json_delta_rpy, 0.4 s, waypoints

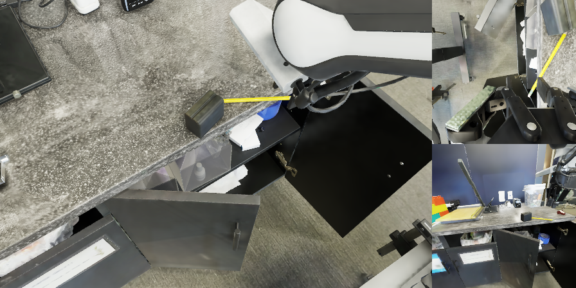R 645 28 127, 2 8 -100, 100 -3 2, 41. Camera 373 320 679, 40 -23 -89, -50 -87 0

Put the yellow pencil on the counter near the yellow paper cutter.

{"arm": {"position": {"x": 80.4, "y": 10.0, "z": -87.1}, "rotation": {"roll": -5.1, "pitch": 2.4, "yaw": -24.9}, "grip": 0.48}}
